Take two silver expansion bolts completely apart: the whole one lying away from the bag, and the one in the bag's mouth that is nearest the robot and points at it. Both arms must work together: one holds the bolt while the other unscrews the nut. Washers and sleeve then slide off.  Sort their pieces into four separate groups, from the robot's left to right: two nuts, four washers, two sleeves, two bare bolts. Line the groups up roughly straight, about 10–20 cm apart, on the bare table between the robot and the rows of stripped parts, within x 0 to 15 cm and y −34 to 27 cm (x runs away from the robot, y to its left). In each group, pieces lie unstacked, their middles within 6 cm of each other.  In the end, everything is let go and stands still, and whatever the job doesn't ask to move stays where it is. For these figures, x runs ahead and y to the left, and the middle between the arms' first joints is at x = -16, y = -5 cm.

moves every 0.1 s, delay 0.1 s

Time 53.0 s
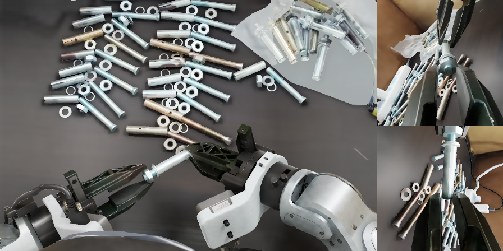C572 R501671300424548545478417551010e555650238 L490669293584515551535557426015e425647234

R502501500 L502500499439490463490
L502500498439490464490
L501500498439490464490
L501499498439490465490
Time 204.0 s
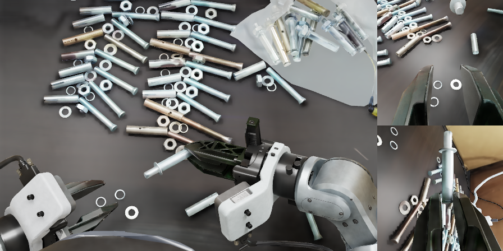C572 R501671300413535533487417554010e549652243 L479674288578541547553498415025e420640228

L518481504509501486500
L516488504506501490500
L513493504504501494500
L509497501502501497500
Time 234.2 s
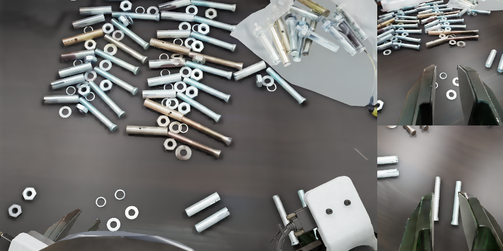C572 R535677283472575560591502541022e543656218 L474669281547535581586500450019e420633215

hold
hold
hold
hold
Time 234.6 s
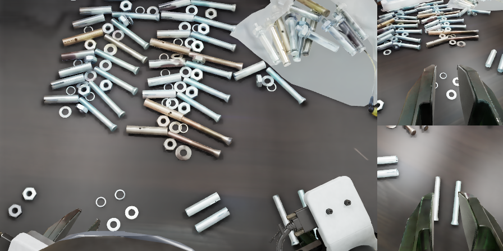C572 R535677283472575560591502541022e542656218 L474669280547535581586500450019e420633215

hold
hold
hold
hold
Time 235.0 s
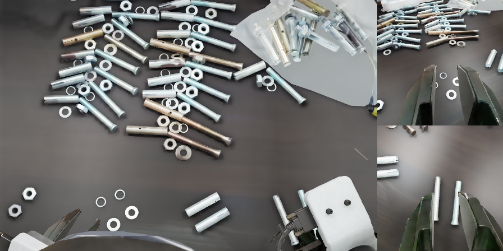C572 R535677283472575560591502541022e542656218 L474669280547535581586500450019e420633215

hold
hold
hold
hold
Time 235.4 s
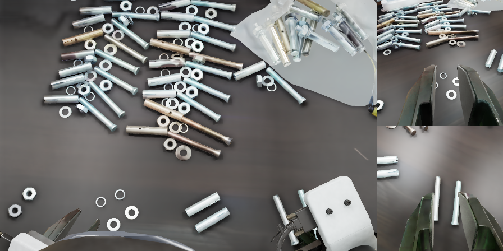C572 R535677283472575560591502541022e542656218 L474669280547535581586500450019e420633215

done
